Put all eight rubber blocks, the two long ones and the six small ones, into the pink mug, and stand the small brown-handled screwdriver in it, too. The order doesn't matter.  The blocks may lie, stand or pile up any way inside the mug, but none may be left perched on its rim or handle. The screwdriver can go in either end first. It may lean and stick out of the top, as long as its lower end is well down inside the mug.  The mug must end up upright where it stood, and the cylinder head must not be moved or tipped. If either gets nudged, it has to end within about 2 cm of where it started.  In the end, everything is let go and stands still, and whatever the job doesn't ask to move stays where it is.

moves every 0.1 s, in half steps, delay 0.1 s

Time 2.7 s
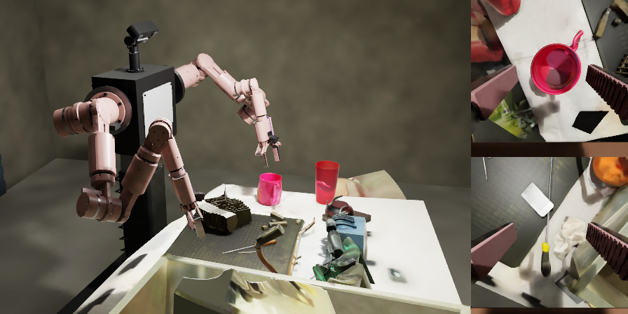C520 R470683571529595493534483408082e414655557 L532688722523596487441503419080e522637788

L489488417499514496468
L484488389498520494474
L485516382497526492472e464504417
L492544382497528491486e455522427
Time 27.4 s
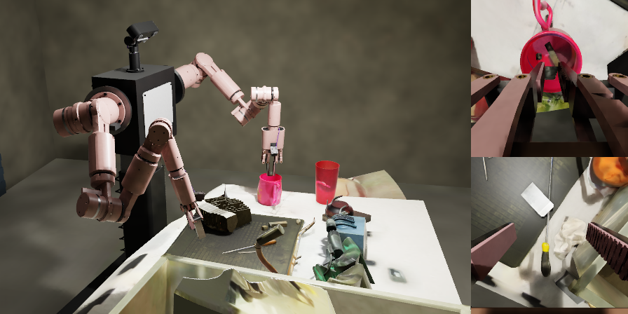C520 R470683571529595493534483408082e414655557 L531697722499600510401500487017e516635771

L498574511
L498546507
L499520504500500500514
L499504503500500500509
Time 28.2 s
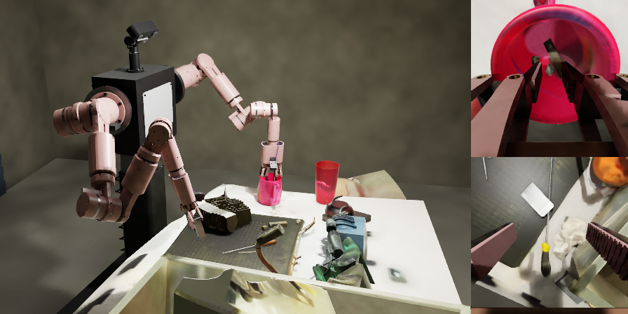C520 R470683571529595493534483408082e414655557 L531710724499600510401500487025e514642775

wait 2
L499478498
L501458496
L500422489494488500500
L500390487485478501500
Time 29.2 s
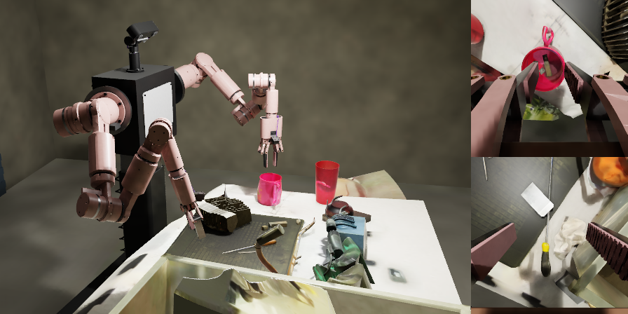C520 R470683571529595493534483408082e414655557 L530682713502600491410498456037e515636771

L478522378468442482510
L480548380469440477500
L483566387472444476500
L484578395477446476500
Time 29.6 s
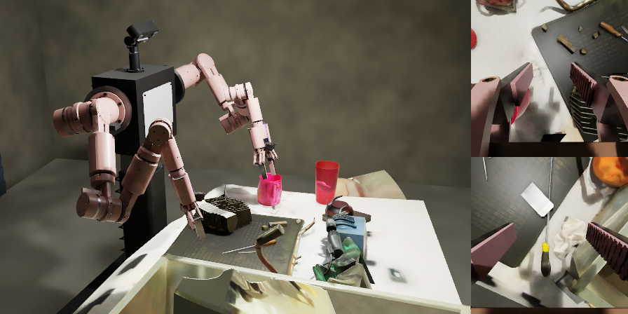C520 R470683571529595493534483408082e414655557 L527686686527592473440494420049e503645761

L490584408484454478500
L495586421491464480500
L501568449495478487500
L504546475498490494500
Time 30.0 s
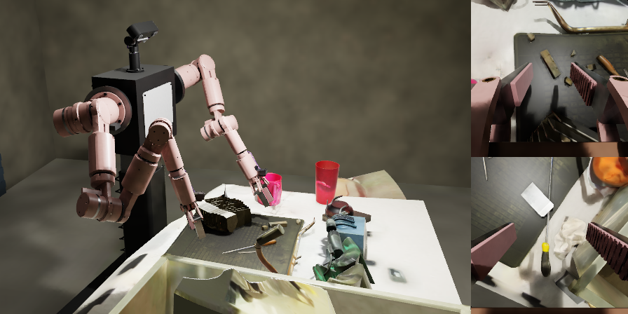C520 R470683571529595493534483408082e414655557 L526704667550583475468491406049e488650751

L506524494499494498500
L500506500
hold
hold
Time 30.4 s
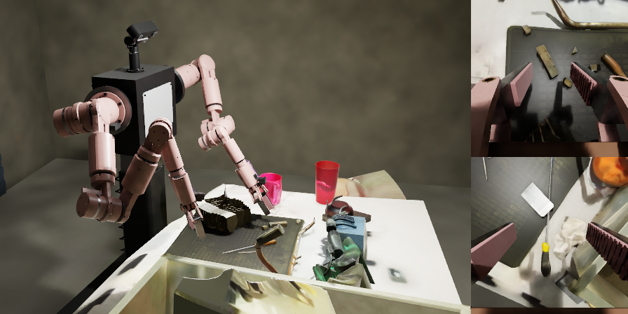C520 R470683571529595493534483408082e414655557 L527709665552582477472491405049e485650749

L505514496
L510528492
L515538495500502500500
L519546493
L516538497
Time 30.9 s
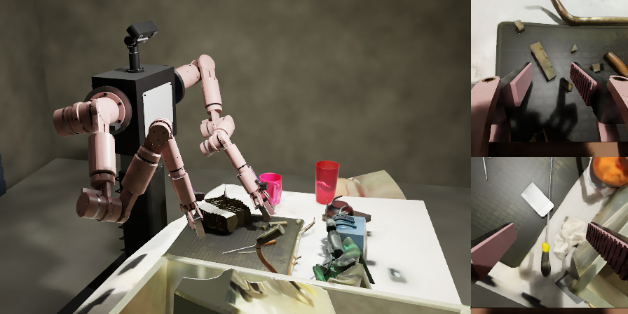C520 R470683571529595493534483408082e414655557 L529715663552582475470490405049e484650749

L509524497
L506512498
L502504499
L500500500500500500460e489504498
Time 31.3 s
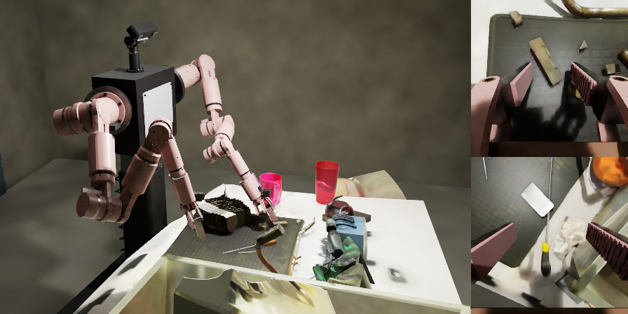C520 R470683571529595493534483408082e414655557 L531720663552582476470491405049e484649748

L500500500500500500460e489506500
L500502500500500500463
L500500500500500500480
L500500500500500500481
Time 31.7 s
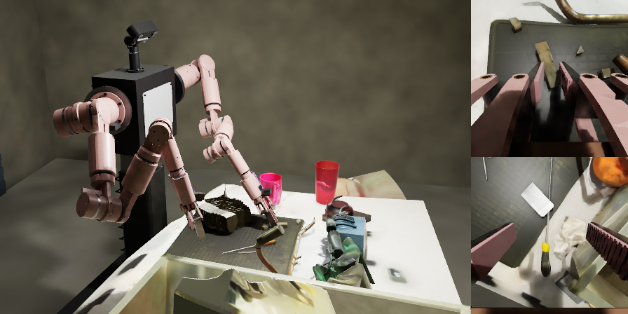C520 R470683571529595493534483408082e414655557 L532719662553581475470491405020e483649748

L498502501500500500481
L499502503500500500481
hold
hold
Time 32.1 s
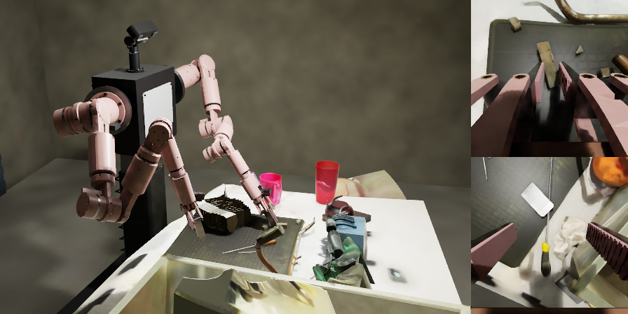C520 R470683571529595493534483408082e414655557 L532719662553581475470490405019e483650748

hold
hold
L500482511
L499464520
L498442547503510508490
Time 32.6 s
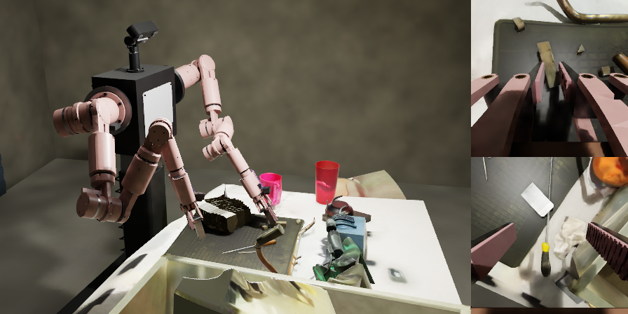C520 R470683571529595493534483408082e414655557 L531715664553581475470490405018e486652752

L497422575503520516490
L499418592507530525490
L500416600511538530490
L503416603513542531490
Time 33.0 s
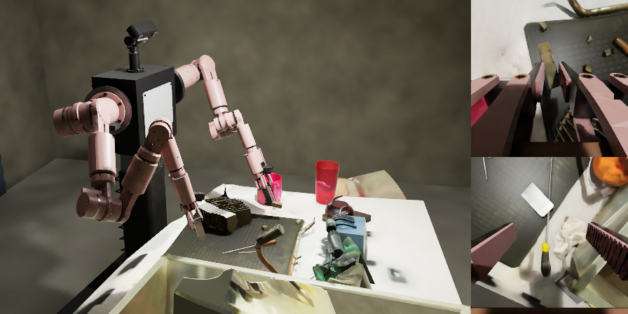C520 R470683571529595493534483408082e414655557 L529702682533590472453491412018e495654762

L502420606518544532490
L501426610519542529490
L503428609520542527490
L507452610518534521490
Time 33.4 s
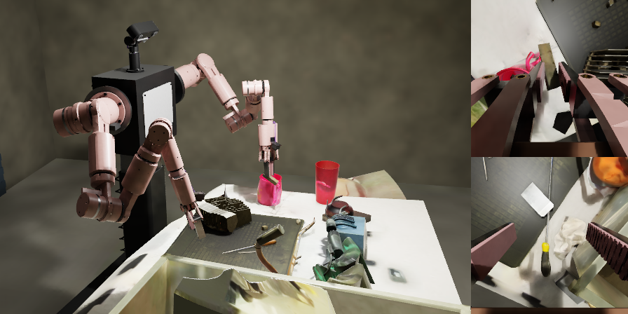C520 R470683571529595493534483408082e414655557 L528684709498599483425487435018e511643771

L507468602514528514490
L503516569512518509490
L506554530508508504490e508514535
L502564512503504503490e502520529
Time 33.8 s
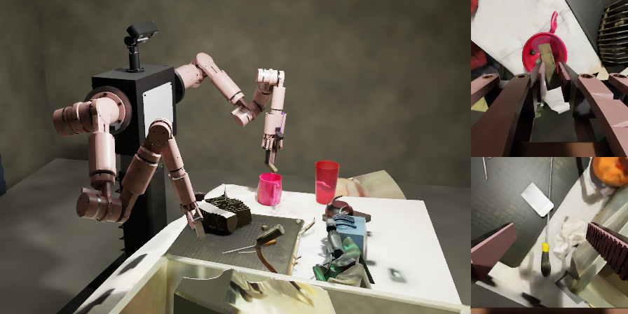C520 R470683571529595493534483408082e414655557 L529684723489599491418486445018e516639777

L506562504
L504560499
L501558497
L502552499
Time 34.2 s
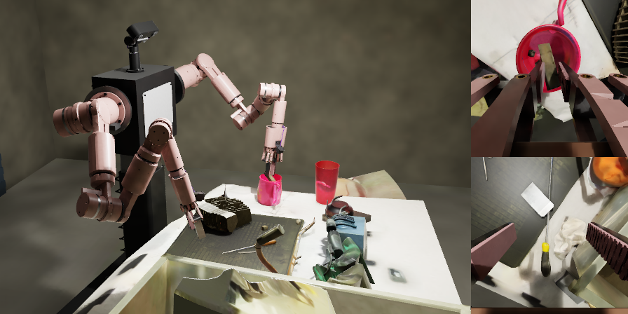C520 R470683571529595493534483408082e414655557 L530697723488599492417486446018e515644781

L500546500
L500524500
L500504500
hold
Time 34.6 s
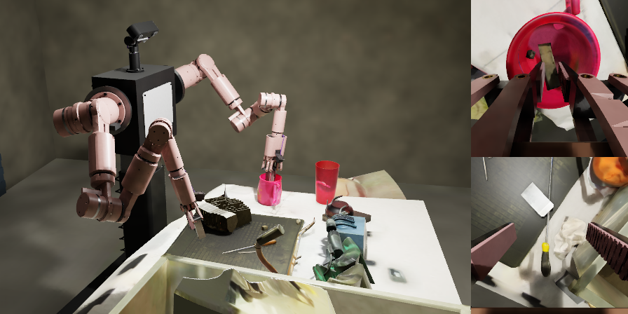C520 R470683571529595493534483408082e414655557 L530705724488599492417486446018e513647783

hold
L500500500500500500514
L500500500500500500508
L501500502500500500506
hold
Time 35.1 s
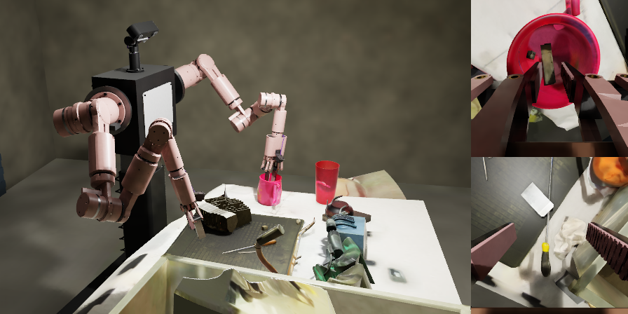C520 R470683571529595493534483408082e414655557 L530705724488599492417486446025e513647783

hold
hold
hold
hold
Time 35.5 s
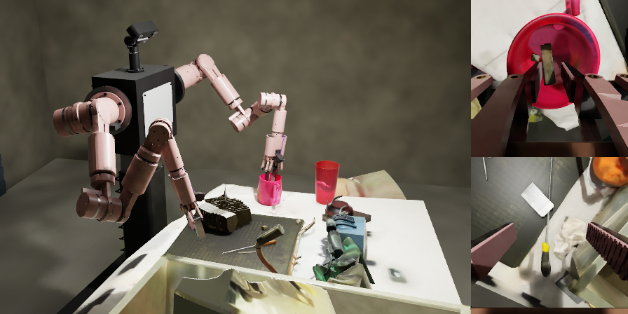C520 R470683571529595493534483408082e414655557 L530705724488599492417486446025e514646782

L501480496
L502460493499500498500
L501426485495496493500
L498400477492494490500
L492412441489496487505
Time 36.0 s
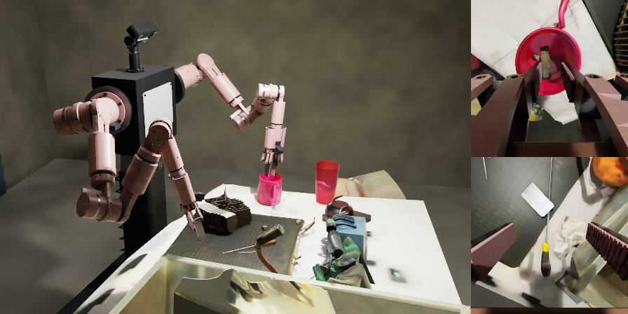C520 R470683571529595493534483408082e414655557 L530693722491599491418488444025e515643779

L485432410488494485505
L479476393488492483508
L478510380485494482506
L473538382487494481500
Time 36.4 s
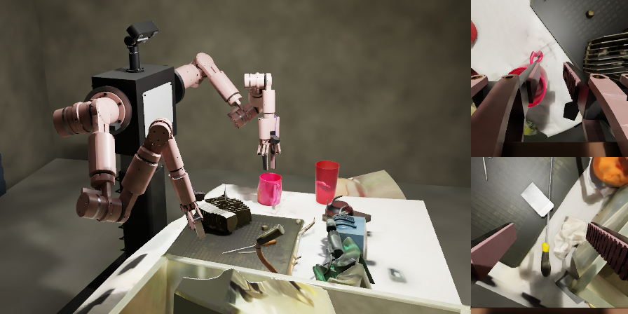C520 R470683571529595493534483408082e414655557 L527682701504598480420492441031e512639768

L474552386487492481500
L475564394490494483500
L479570399490496483500
L480570407491496486500
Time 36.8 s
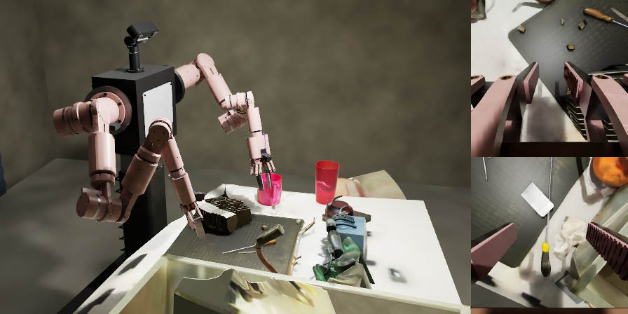C520 R470683571529595493534483408082e414655557 L523694676520594471423497437033e502643758

L480574416494496489500
L485556441497498492500
L493540469
L497520484
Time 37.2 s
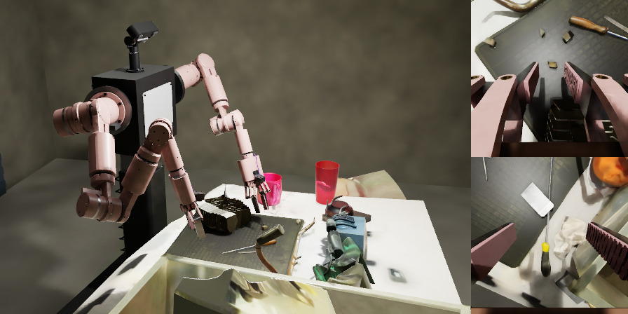C520 R470683571529595493534483408082e414655557 L520709661527591468424500435033e494644751

L499504498
hold
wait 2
L503514497498498501500
L506528492498494501500
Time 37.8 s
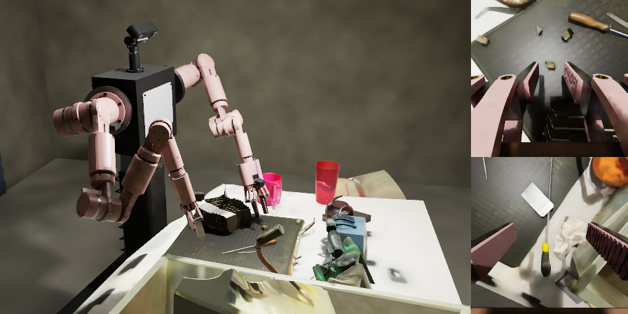C520 R470683571529595493534483408082e414655557 L520710660527591468424500435033e493644750

L507540491500494500500
L507548489500496500500
L506540494
L505526496
